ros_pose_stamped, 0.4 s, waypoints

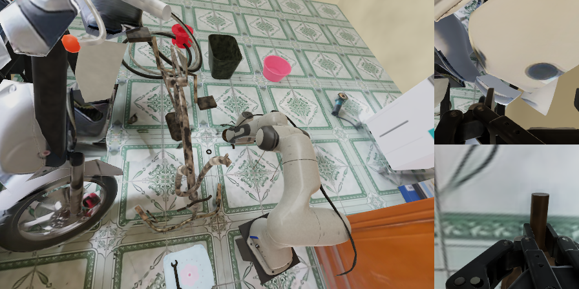R 605 -591 16, 0 0 -100, 22 98 0, 18. L 357 734 829, 46 -1 -89, 3 100 0, 87. Camera 81 -3 1218, 39 -34 -86, -37 -91 19
right_pose: {position: {x: 0.6051, y: -0.5910, z: 0.0156}, orientation: {x: -0.109, y: -0.994, z: 0.002, w: 0.001}}
right_gripper: {position: 0.0185}
left_pose: {position: {x: 0.3572, y: 0.7336, z: 0.8292}, orientation: {x: 0.016, y: 0.971, z: -0.003, w: 0.237}}
left_gripper: {position: 0.0871}

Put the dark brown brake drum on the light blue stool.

right_pose: {position: {x: 0.5397, y: -0.5490, z: 0.1426}, orientation: {x: -0.104, y: -0.995, z: 0.007, w: 0.005}}
right_gripper: {position: 0.0000}
left_gripper: {position: 0.0872}
